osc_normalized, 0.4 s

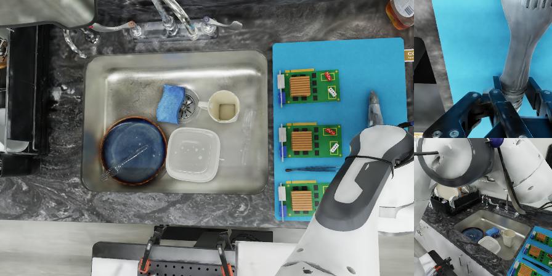R 505 -493 31, 40 1 -92, -4 100 0, 34. Camera 444 -185 865, 8 13 -99, 2 -99 -13

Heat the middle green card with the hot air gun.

[-0.189, 0.228, 0.288, -0.007, 0.387, -0.006, 1.00]
